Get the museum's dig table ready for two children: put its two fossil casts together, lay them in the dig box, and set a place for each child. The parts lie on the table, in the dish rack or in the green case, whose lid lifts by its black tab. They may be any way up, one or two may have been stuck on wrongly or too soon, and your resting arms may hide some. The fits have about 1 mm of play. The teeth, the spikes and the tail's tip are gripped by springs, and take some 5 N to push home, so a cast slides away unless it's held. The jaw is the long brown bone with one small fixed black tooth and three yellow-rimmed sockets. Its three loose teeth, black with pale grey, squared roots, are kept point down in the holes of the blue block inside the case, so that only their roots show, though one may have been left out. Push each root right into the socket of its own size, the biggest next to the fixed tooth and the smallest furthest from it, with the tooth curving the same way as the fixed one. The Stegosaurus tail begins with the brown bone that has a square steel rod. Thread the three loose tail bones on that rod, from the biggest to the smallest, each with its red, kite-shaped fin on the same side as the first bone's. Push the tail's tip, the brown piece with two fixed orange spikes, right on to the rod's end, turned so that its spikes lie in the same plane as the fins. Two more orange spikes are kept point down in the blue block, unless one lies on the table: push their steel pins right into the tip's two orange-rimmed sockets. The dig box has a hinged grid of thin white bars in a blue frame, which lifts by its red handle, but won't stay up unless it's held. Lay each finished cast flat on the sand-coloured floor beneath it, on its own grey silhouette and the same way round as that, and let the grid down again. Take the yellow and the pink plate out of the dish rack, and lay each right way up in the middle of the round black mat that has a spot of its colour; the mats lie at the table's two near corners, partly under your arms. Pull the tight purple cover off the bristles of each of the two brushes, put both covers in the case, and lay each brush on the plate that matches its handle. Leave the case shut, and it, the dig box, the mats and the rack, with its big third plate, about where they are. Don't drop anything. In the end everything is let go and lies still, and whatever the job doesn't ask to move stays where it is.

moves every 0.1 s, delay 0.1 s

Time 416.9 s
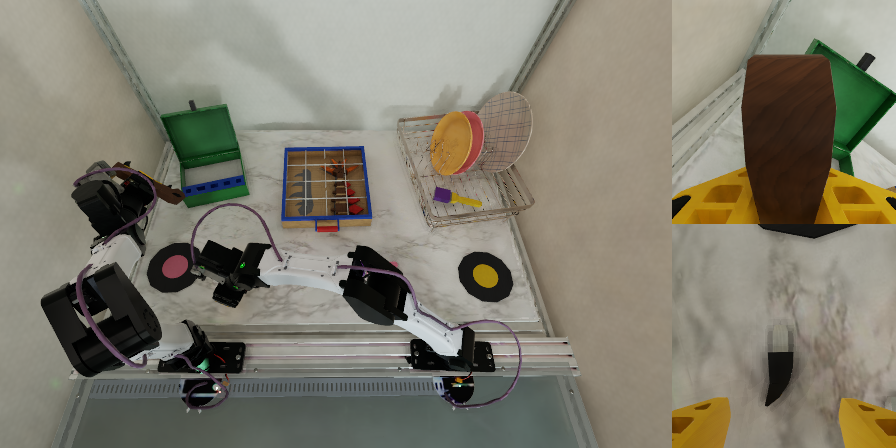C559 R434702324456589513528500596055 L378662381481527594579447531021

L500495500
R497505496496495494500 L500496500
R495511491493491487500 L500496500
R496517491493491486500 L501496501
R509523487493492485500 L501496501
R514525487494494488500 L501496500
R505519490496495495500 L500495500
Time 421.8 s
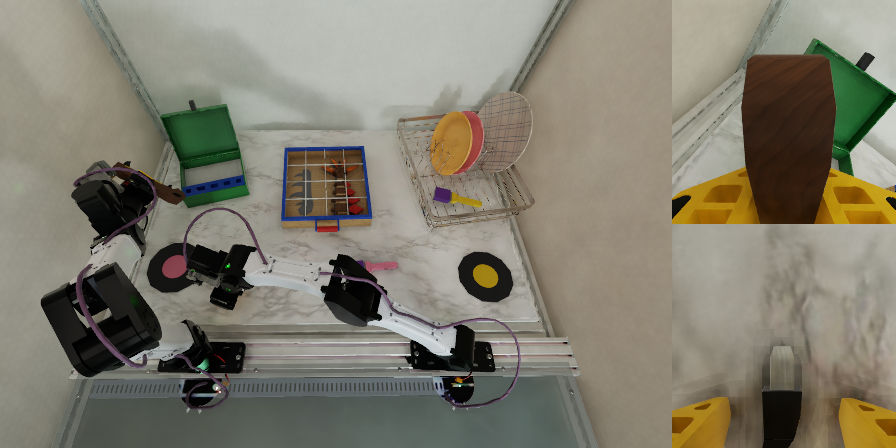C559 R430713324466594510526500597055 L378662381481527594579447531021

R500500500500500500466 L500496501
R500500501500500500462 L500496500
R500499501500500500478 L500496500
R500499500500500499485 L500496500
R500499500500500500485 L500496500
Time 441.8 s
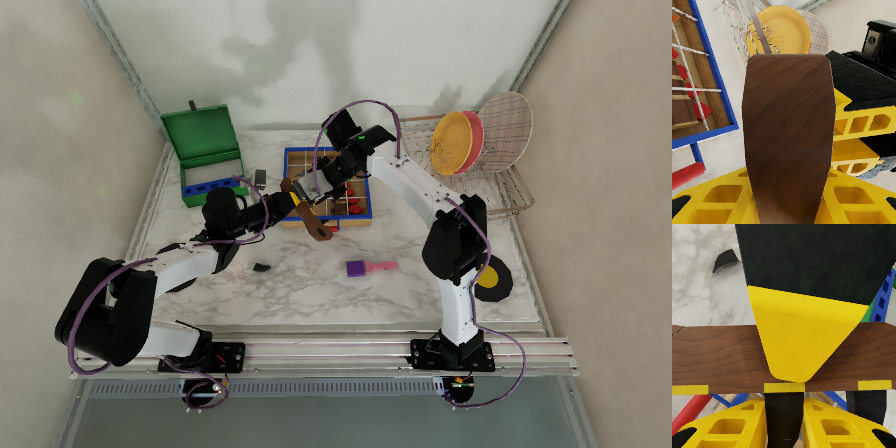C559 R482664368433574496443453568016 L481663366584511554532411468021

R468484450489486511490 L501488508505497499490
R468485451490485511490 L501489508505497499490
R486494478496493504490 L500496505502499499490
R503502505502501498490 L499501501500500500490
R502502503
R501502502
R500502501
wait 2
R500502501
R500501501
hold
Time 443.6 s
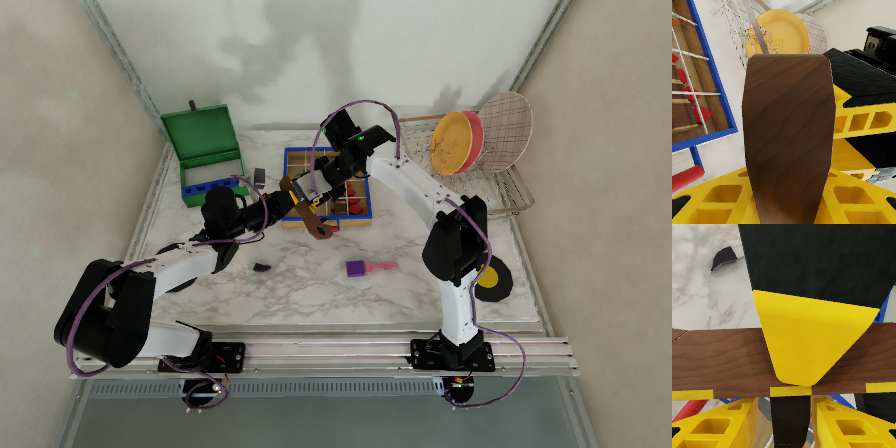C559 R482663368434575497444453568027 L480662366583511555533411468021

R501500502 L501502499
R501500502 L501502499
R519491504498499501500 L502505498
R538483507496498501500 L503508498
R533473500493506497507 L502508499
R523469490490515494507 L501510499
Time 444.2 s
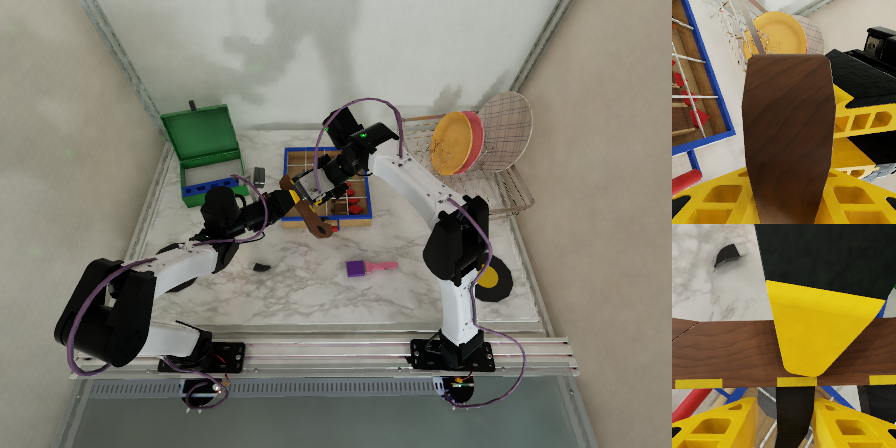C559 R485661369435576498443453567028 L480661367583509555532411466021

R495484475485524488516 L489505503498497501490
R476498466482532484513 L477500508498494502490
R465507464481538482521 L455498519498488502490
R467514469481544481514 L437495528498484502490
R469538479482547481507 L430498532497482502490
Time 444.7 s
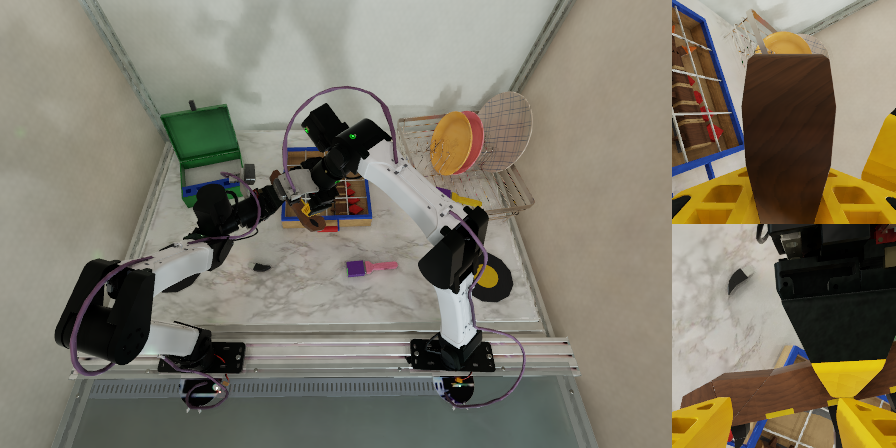C559 R478653358445583503456468584056 L471660372578509563535412469021

R469566485482548480500 L431503532494483502490
R473588486482546480500 L432506531493483501490
R475595487484544481500 L431508532492482501490
R472588490488542485500 L430512533490481499490
R465577494492540490500 L431513532490481498490
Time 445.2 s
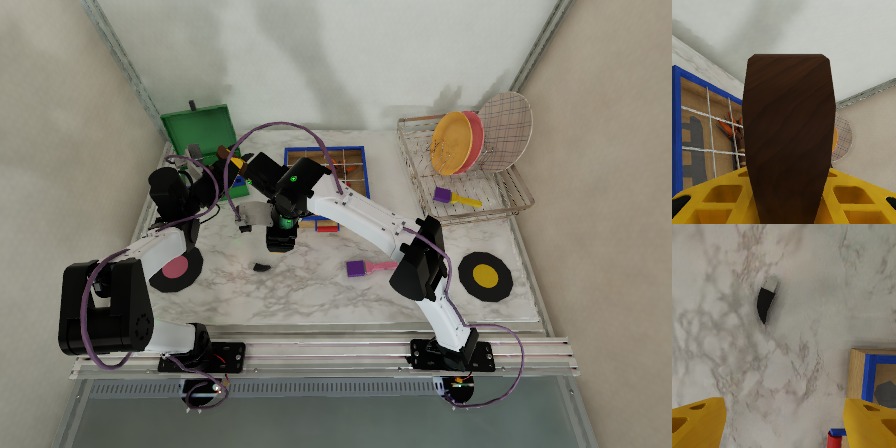C559 R464673344468595506494491599060 L440654388555507583543412478021

R468571498494534493500 L441513528490483498490
R471566501496529495500 L450513523490485497490
R485559506498521496500 L465515516491489497490
R495555510499515496500 L475517511491492496490
R499544511500510497500 L486519505491495497490
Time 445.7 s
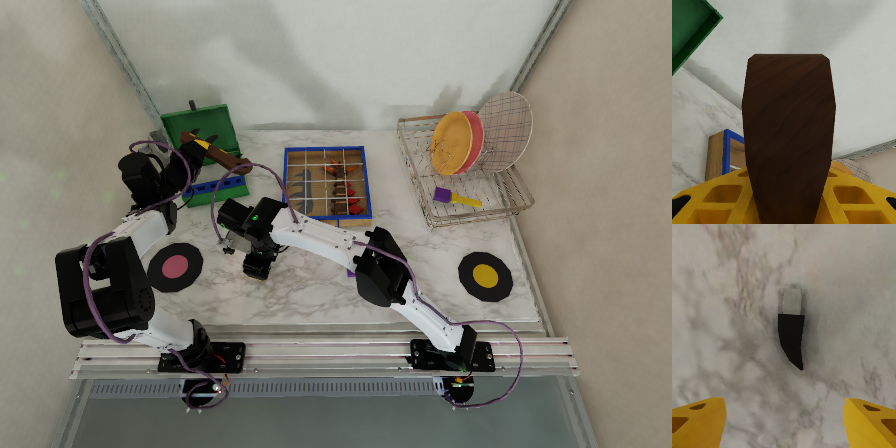C559 R455697338481598506524499597060 L419651398539507592546412487021

R500538510500507498500 L492519502492496499490
R500532510500504498500 L499512499494499498490
R502528509501502497500 L504507497496502498490
R497514508500503501500 L504507497496502498490
R492504508499504504500 L503507497496501498490
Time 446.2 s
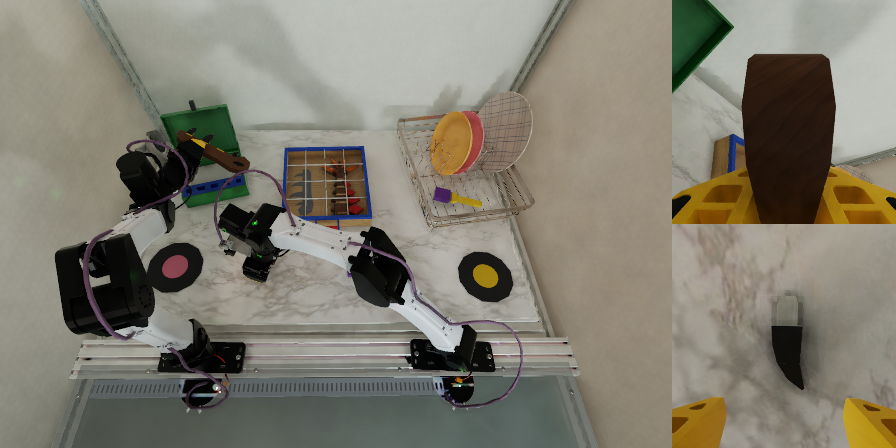C559 R454701339480598507527499596060 L417652399537508593546412489021

R493504507499504503500 L503507497496501498490
R495505507499504502500 L502507497496501498490
R495505507500503502500 L502507497496501498490
R496507507499503501500 L502507497496501498490
R496507507499503501500 L502507497496501498490
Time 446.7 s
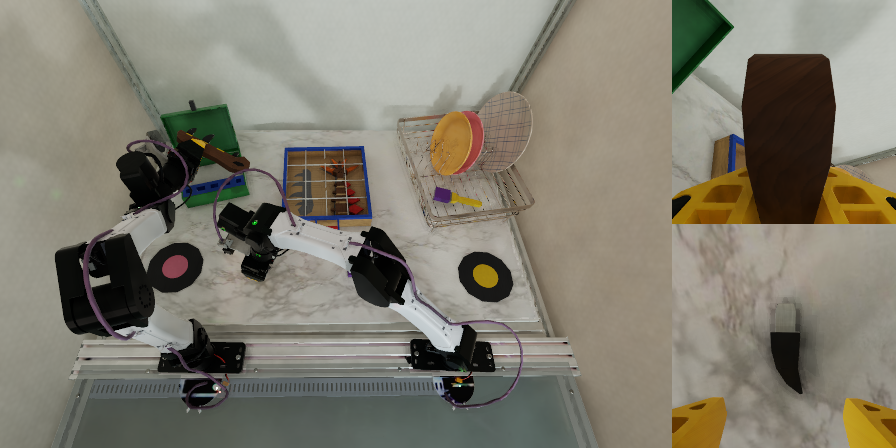C559 R453700339479597508528499596060 L417652399537508593546412489021

R497507507499503501500 L502507497496501498490
R498510506 L502507497496501498490
R499512505499503500500 L502507497496501498490
R499512505499503500500 L502506497497501498490
R499512505 L502504498
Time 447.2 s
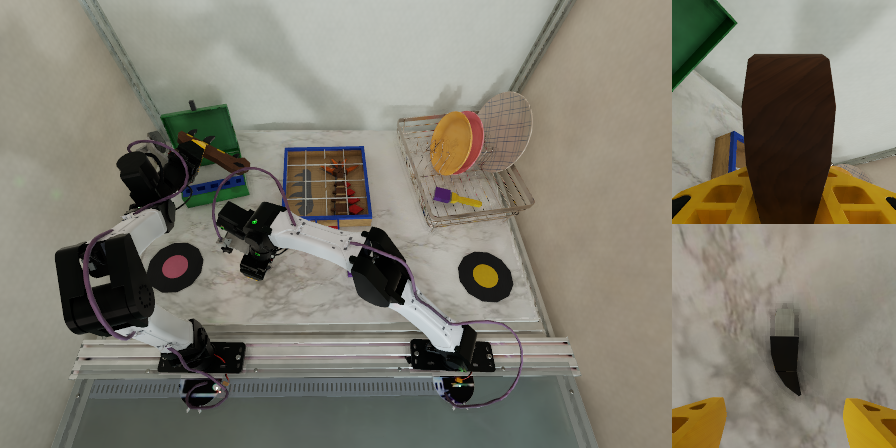C559 R452699339477597508528499596060 L418653399537509592545411491021

R499512505 L502503498
R499512505 L502503498
R500512505 L501503498
R501512504 L501503498
R503512503 L501503498
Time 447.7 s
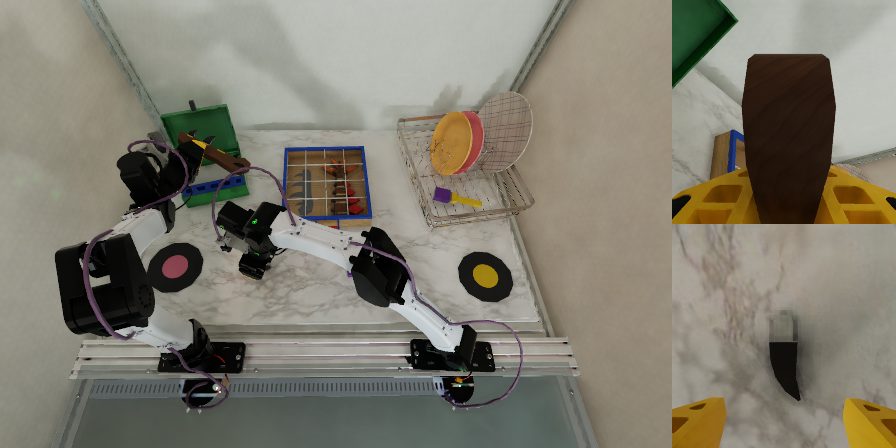C559 R451699340476597509530499596060 L418653399538510592545411491021

R503512503 L502503498
R504512503498501498500 L501503498
R504512503 L501503498
R503512502 L501503498
R503512501 L501503498
R507526505 L501503498
R511539508498501499500 L501503498
R507541503499500501500 L501503498
R498528501500499505500 L501503498
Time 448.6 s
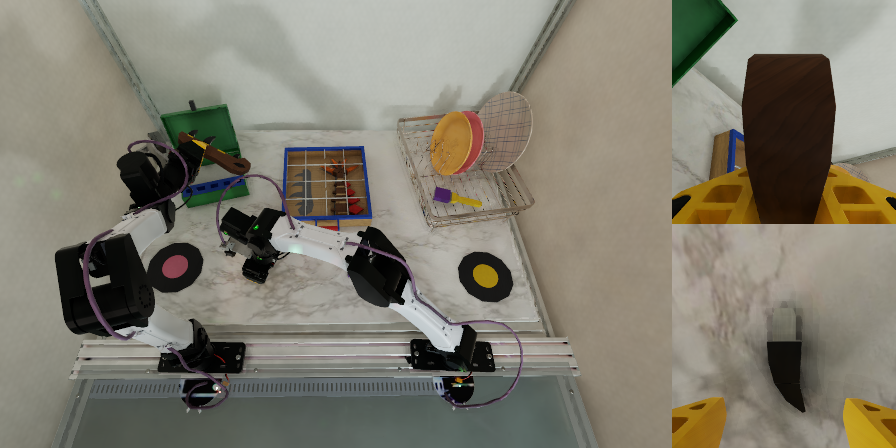C559 R454708339479598507530499595060 L418653399538510592545411491021

R489519503501499507500 L500503498
R488521503501498505500 L501503498
R494525502 L501502498
R500529501 L501502498
R503529499498498497500 L500503498
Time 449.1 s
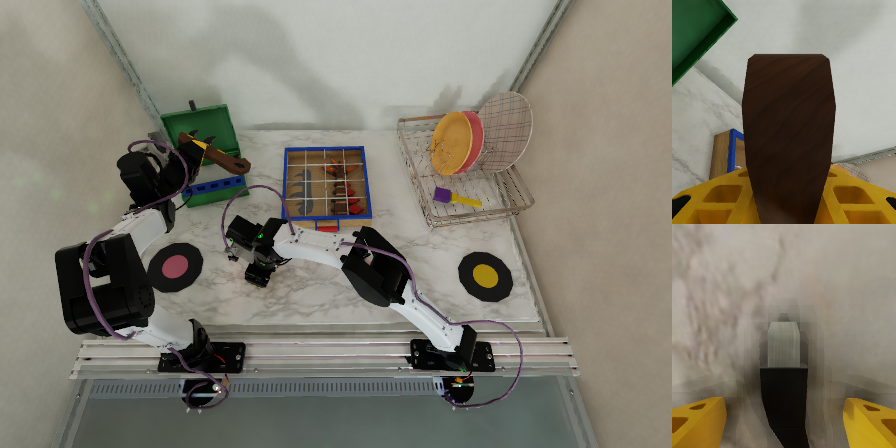C559 R451713340473596509530500595060 L418653399538510592544411491021

R506529498498497496500 L500502498
R503514500499499498500 L500502498
R498499502501500501500 L500502498
R498500502 L501502498
R499500502 L501502498
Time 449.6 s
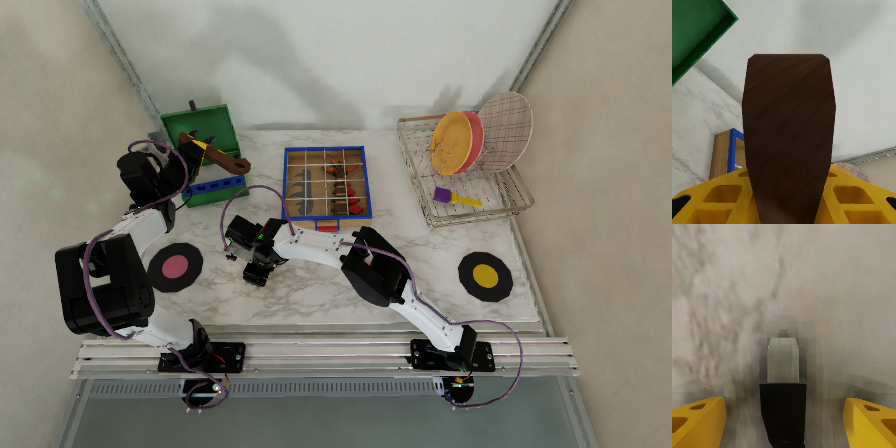C559 R449713340471595510530500595060 L418654399538510592544411491021

R499500502 L501502499
R499500502
R499501502
R499501502
R499501502
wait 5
R500502500500500500465
R500502500499500500465
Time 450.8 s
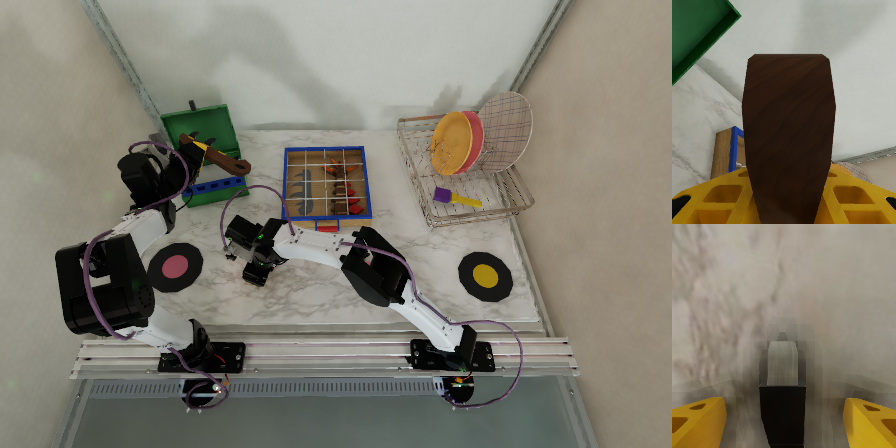C559 R449713340470595510530499595051 L418654399538511592544411492021

R501503499499500500460
R501503499500500499475
R501503500500500499482
R501503500500500499482
R501503499499500499482
R501503499
R501503499
R501503499
R501503499
R501503500
R501503500
R501502500
R501502500
R501503500
R501502499
R501502499
R501502500
R501502500
R506486499499499498490 L509496492508501512490
R511469498499497497490 L519492484517502524490
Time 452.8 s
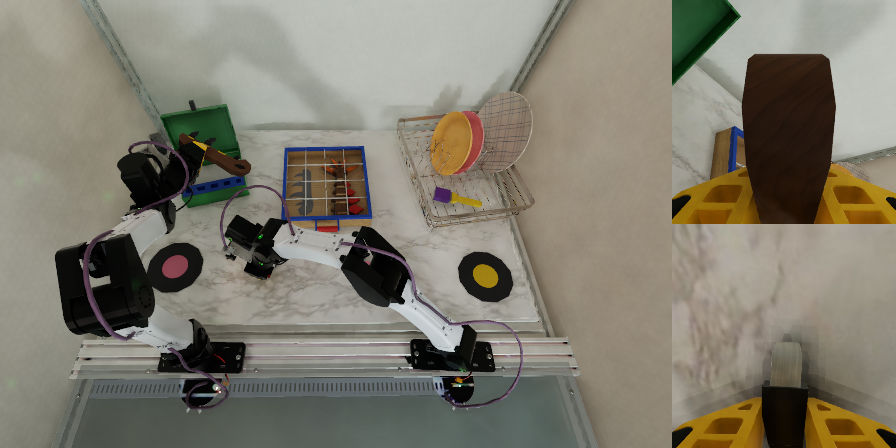C559 R449713341470595510530499595019 L418654398538511592545411492021

R524463503498495496490 L527491478523503534490
R536460508498493496490 L531488478527505539490
R540454515501489502490 L529488478528505541490
R542448523504487508490 L527491478528504541490
R542448523505485510490 L527493478528504541490
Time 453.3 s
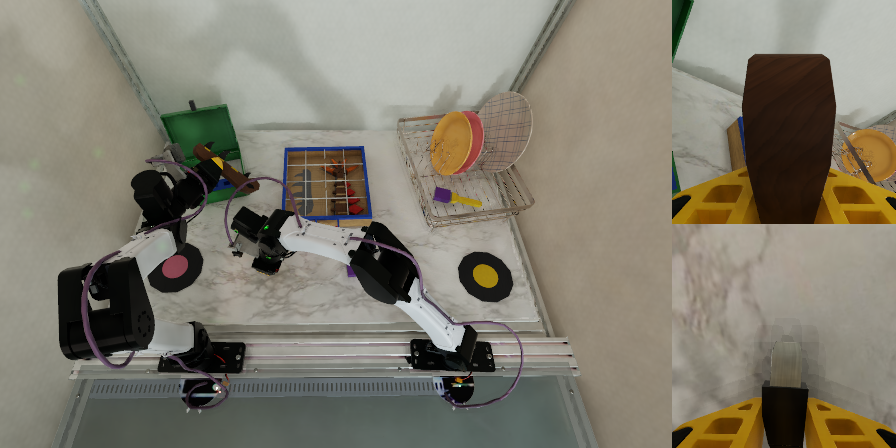C559 R460706344474596507522499597019 L430655387544506590573439469021

R535450522506483512490 L528494478528504542490
R533454518506481512490 L528494479528504542490
R535458515505480511490 L528494480529504541490
R541460511503480509490 L529496481529503541490
R544461508502480508490 L530498482529502540490
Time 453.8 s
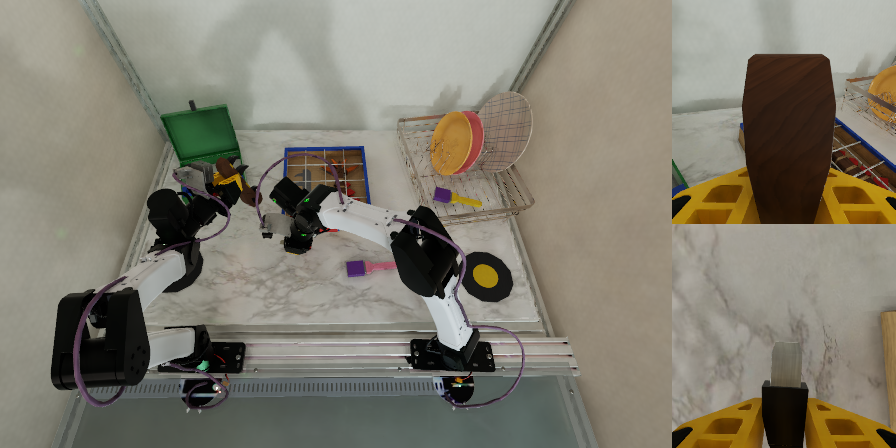C559 R474696353467594507508495600019 L442655377551503586585484450021

R544461506502480508490 L532499484529502539490
R545462503501479507490 L532498486530501539490
R543458505502479508490 L533504490530500538490
R541453506503479509490 L535510493529500538490
R541453505503479510490 L536510495530499537490
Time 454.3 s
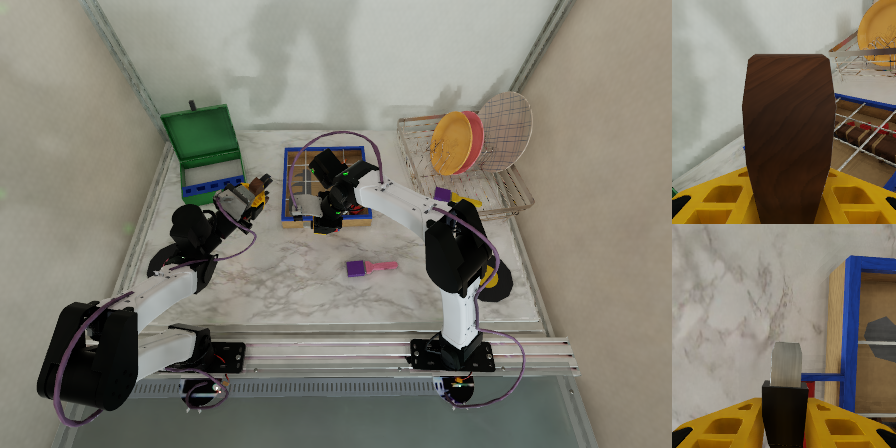C559 R490686362459591505490490599019 L458658369559502581575537445021

R540451504504479510490 L537510497531499536490
R540457503502479510490 L539502501534498534490
R540465501500479509490 L541493504537498532490
R540466500499479509490 L542492505538498531490
R540467499499479509490 L544491505539498530490
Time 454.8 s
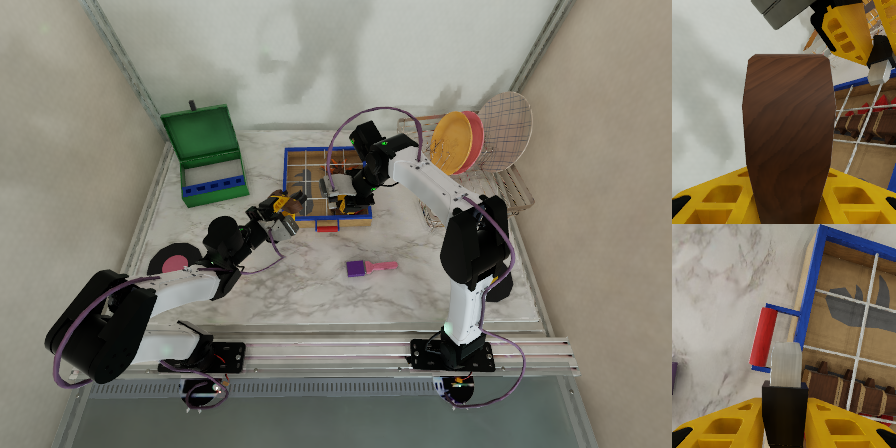C559 R507675372451587502473482595019 L476664364565502576545579459021

R539470498498480509490 L545490506540498529490
R539473497497480509490 L546490505540498528490
R526476488495481508490 L545491504539498527490
R514477481495483508490 L545492503537499527490
R495482470495487506490 L539492504533498524490
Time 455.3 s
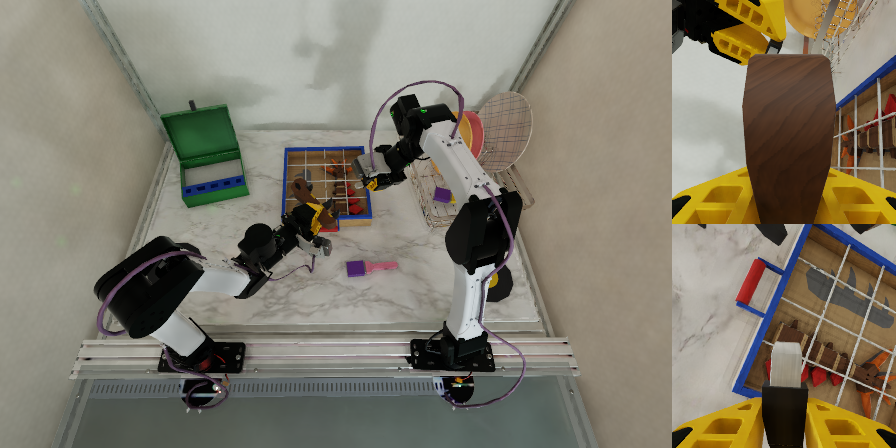C559 R523664381446584499456472585019 L497669362571499570505600496021

R482484466496492504490 L533493504529498521490
R481488469496496503490 L524496506522497515490
R485488472496497502490 L517499506516497512490
R493483480499499503490 L511498506510497506490
R499481486501499504490 L508497506506498502490
